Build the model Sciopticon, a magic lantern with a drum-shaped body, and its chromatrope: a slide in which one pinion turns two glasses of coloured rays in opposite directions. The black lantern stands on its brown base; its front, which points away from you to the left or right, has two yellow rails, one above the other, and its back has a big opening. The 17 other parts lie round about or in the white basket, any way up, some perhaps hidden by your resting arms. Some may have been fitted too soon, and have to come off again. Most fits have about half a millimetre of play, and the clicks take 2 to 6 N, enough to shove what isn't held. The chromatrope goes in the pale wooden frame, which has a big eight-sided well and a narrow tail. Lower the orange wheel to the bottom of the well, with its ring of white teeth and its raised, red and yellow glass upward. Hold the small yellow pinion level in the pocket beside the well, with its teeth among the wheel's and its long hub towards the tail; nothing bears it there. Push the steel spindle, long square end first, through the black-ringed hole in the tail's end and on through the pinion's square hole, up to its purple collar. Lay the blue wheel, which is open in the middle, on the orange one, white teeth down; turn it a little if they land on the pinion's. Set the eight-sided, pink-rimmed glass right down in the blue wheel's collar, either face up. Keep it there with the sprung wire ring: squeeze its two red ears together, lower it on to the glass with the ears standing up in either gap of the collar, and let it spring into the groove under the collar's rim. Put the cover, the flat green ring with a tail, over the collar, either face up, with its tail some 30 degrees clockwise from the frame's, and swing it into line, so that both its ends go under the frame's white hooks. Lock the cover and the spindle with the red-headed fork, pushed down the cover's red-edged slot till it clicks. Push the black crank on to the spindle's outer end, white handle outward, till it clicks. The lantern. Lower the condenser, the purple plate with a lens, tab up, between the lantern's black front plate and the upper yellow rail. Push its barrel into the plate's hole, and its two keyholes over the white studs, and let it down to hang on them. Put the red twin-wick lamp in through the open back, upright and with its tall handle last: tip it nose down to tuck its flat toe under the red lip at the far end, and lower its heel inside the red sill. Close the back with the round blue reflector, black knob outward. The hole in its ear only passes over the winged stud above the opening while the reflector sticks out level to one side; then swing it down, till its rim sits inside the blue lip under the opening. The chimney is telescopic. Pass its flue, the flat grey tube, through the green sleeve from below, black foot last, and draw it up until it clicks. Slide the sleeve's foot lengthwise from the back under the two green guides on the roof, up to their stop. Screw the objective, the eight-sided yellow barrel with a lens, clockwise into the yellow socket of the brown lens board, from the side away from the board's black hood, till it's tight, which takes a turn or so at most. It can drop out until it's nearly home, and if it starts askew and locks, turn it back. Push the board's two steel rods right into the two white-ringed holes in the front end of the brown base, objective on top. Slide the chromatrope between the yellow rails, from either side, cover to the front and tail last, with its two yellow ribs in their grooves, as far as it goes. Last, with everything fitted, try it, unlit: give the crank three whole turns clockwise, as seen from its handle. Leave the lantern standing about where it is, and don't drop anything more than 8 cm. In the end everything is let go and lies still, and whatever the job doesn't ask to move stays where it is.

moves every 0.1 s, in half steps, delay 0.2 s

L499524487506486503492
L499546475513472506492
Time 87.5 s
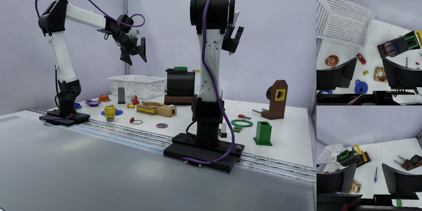C514 R564497500538521590586529457086 L471513559541553574591481463087

L497564464518460508485
L494550471526450505490
L489532486534442498485
L486530492538438498491
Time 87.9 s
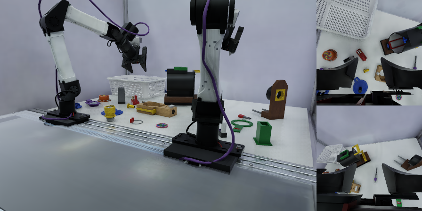C514 R564497500538521590586529457086 L472523553534557575594488467077

L485542490537436499485
L480548486536436502491
L479546484538436501489
L474544480538436501495
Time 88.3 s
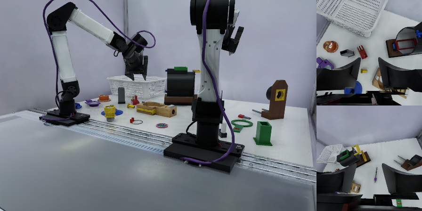C514 R564497500538521590586529457086 L473534546512547587599497487057

L473522490532450499500
L478506494532456499500
L480494498533462497500
L485496498531464501500
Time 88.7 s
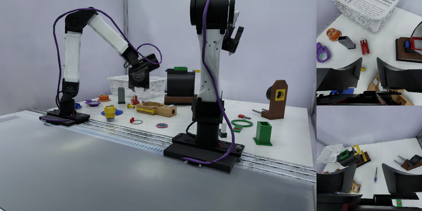C514 R564497500538521590586529457086 L471547541490539592599503510049

L481502504525476504500
L476494514519484505500
L477482523518490503500
L481482527515494502500
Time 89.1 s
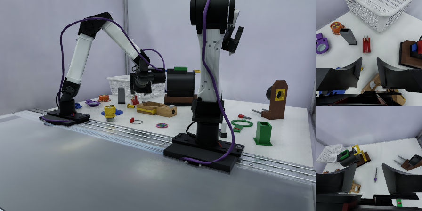C514 R564497500538521590586529457086 L471552539477533592597500524049

L482486529515496505500
L482492529513496506500
L484490528513496506500
L488486526513496506500
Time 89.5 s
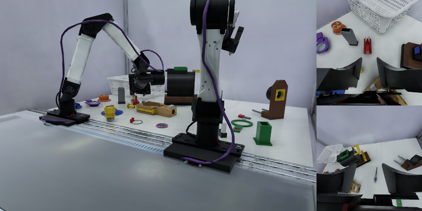C514 R564497500538521590586529457086 L470553541475531592596499526049

L484486521513498506500
L485484518512498509500
L485482514512498509500
L488476514511496507500
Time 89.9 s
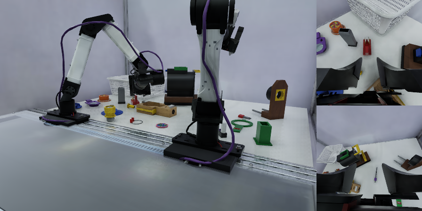C514 R564497500538521590586529457086 L470554543476531592596497527049

L486476515511496507500
L485476514511496507500
L487478513511496507500
L491482508508498505500
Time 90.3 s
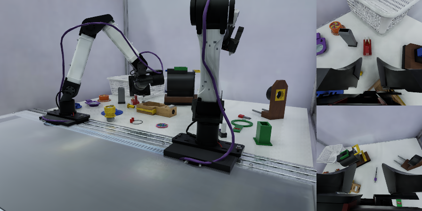C514 R564497500538521590586529457086 L469554543475530592596498526049

L495488503505498504500
L498492501
L500494500
L503496501
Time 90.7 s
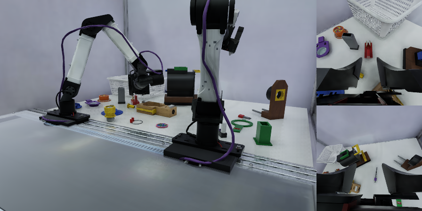C514 R564497500538521590586529457086 L468552544474525593596500527049

L505498501
L508498502500500493500
L508498502500500493500
L508498502
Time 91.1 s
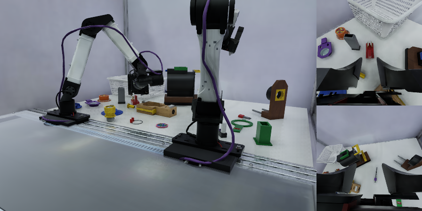C514 R564497500538521590586529457086 L467552544473525593596502528049

L507498500
L507498500
L507498500
L504500500
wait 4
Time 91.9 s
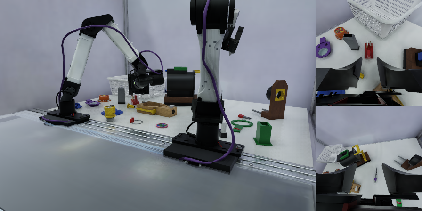C514 R564497500538521590586529457086 L468552545473525593596500528049

hold
L494512510
L491524519497498502500
L486534527
L479540524494498506500
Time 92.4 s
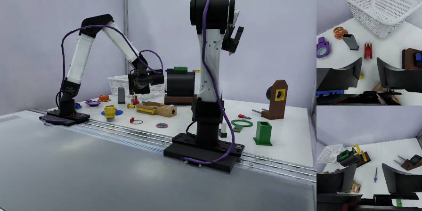C514 R564497500538521590586529457086 L469551546473525593596497528049

L481544516493502509500
L488538507493504509500
L490538506494504510500
L489538504494504510500
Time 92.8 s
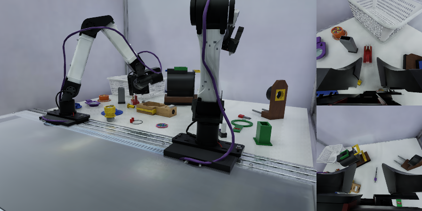C514 R564497500538521590586529457086 L467553550472525593595495530049

L485540506493502511500
L482544506493502511500
L482546506492502514500
L482548501492502514500
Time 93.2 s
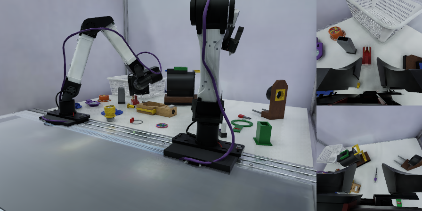C514 R564497500538521590586529457086 L468554552473525593595493530049

L483546499492504514500
L483546494490504515500
L482544492490504515500
L484540493492502514500
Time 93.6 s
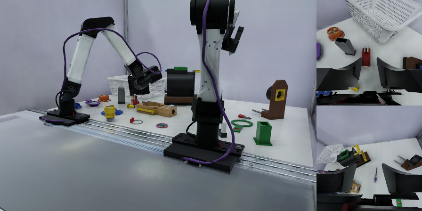C514 R564497500538521590586529457086 L468554554473524593595492530049

L483540491492502514500
L483538491492502514500
L487526494494502510500
L496510498
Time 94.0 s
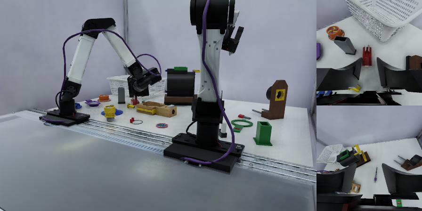C514 R564497500538521590586529457086 L467557553473525593596496529049

hold
L503498501
hold
hold
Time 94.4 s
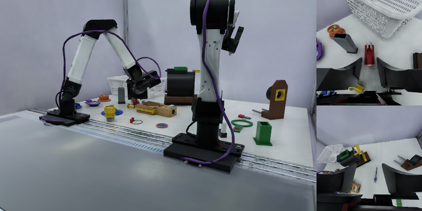C514 R564497500538521590586529457086 L465560553472526592596500529049

hold
L501498502502500499460
L501498502502500499460
L501498502500500500464
L500498500500498500490
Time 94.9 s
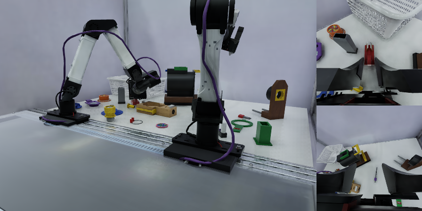C514 R564497500538521590586529457086 L465560553472526592596500529024

L500498500500498500490
L500498500500498500490
L500498500
hold
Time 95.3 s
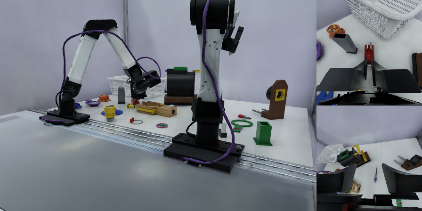C514 R564497500538521590586529457086 L466560553473526593596499529011

hold
hold
hold
hold
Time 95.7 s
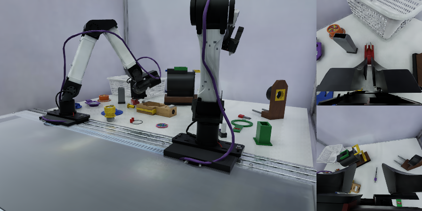C514 R564497500538521590586529457086 L465560553472526592596500529011

hold
L500472500500502500490
L499442498500504500490
L498438492500518500490
L498432485501532497490
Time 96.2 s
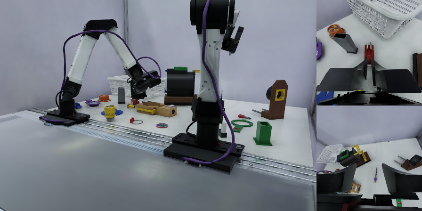C514 R564497500538521590586529457086 L465560553472527592596500529011

L501440483501544495490
L512452486501552495490
L530454492502558492490
L536452497503562489490
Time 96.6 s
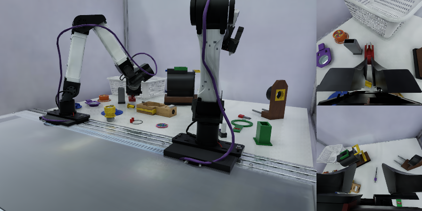C514 R564497500538521590586529457086 L461555550482529594598506517011

L538444501505562485490
L540440502507564484490
L546440499507566484490
L547440498507566484490
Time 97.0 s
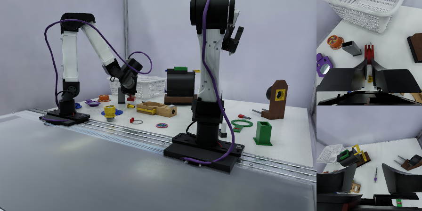C514 R564497500538521590586529457086 L461553548505534594599508492011

L549440497508568486490
L549440497510568485490
L551440495510570485490
L551440493510572485490
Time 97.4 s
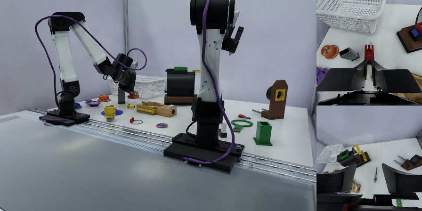C514 R564497500538521590586529457086 L463551548528537589594507468011

L554436493511574484490
L554438489511574487490
L556438488511576487490
L561432489512576486490
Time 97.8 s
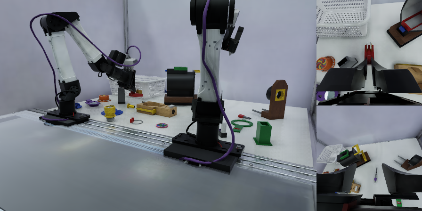C514 R564497500538521590586529457086 L465549550549540577583504445011

L568418497515576482490
L571410502518576480490
L569418503518578483490
L564432499515578486490
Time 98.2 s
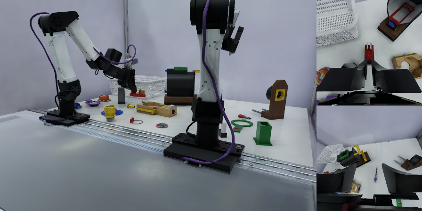C514 R564497500538521590586529457086 L468547550568543560566500425011

L562436498513578487490
L562436498513578487490
L560434499514578485490
L558436500514576485490
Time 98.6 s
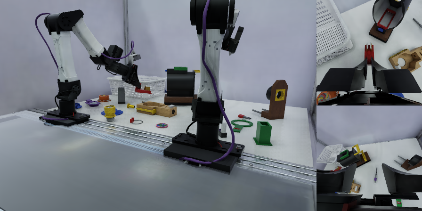C514 R564497500538521590586529457086 L473543553581542541546497412011

L560442499512574486490
L562444498510572485490
L567452488510556485490
L566460477510542485490
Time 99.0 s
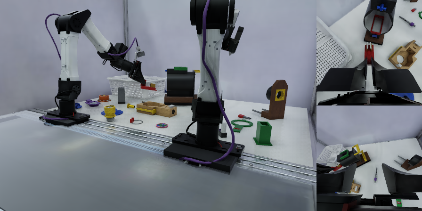C514 R564497500538521590586529457086 L482539557590542514517496402011

L562466468508530486490
L555462472510526485490
L555456479510522482490
L548454488512516481490
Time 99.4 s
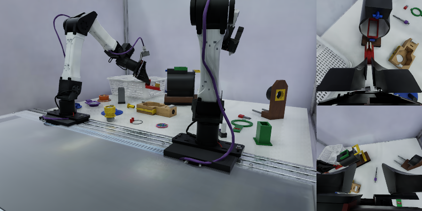C514 R564497500538521590586529457086 L487539558590543503505495400011

L548454490513516483490
L550454494513514483490
L552452497515512482490
L547454498513510483490
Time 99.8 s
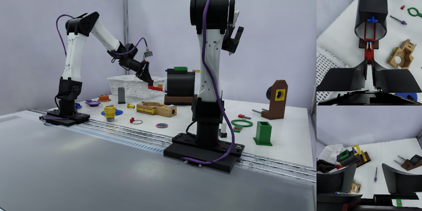C514 R564497500538521590586529457086 L491540556590544499502494400011

L547454498515512482490
L550452498515512482490
L549450497517514481490
L551448495517514478490
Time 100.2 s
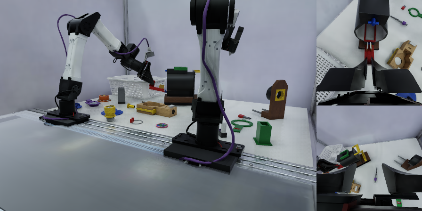C514 R564497500538521590586529457086 L493540556589545499502492400011

L550446494519516477490
L548444495519516477490
L541440499519514477490
L538440501519514477490
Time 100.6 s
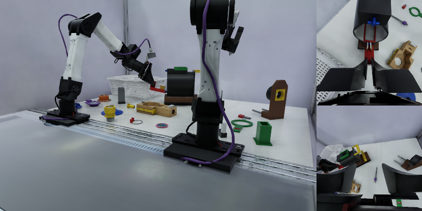C514 R564497500538521590586529457086 L494542555589546498502492400011

L539440503519514477490
L537440504519514477490
L536442502519514477490
L525450504517512481490
L514460504513508483490
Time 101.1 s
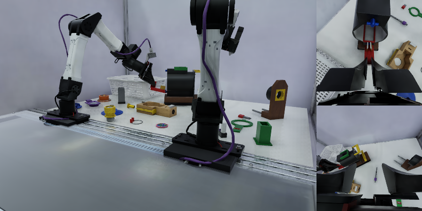C514 R564497500538521590586529457086 L494541555589546498502491400011

L504470502509506488490
L494478501507504491490
L482486501504504495490
L472496500499502498490
L469490499501502497490
L467484496501502495490
L465472500506504490490
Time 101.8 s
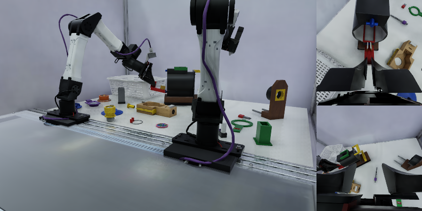C514 R564497500538521590586529457086 L494541555589546497501492400011

L465460500508506486490
L465450500512506481490
L467438499515508477490
L472450496513506483490
